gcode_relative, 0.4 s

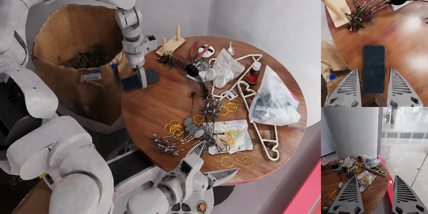R 369 -265 212, 93 -1 -36, 0 -100 2, 119. L 502 282 25, 5 -2 -100, -28 -96 1, 99. Camera -78 -486 1104, 40 44 -80, 73 -68 0

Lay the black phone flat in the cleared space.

T2 G91 G1 X-0.2 Y0.4 Z-5.6 A0.0 B0.0 C0.0 S99.9
